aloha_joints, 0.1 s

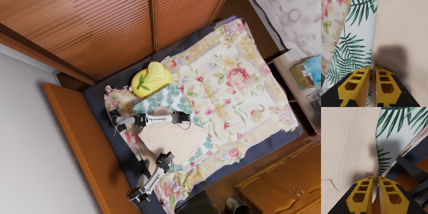R joints 13 84 43 -53 0 69, 197 -210 314, -7 0 -100, -83 -56 6, 9. L joints -26 150 132 -52 -2 30, 531 13 300, 35 -11 -93, -78 -58 -22, 9. Camera 354 103 1542, 4 6 -100, 88 -47 0
[-0.445, 2.612, 2.302, -0.899, -0.043, 0.527, 0.09, 0.229, 1.470, 0.757, -0.923, -0.004, 1.206, 0.09]

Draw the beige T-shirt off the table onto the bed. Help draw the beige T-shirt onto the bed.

[-0.497, 2.567, 2.301, -0.929, 0.004, 0.404, 0.00, 0.061, 1.443, 0.779, -0.928, 0.010, 0.904, 0.00]
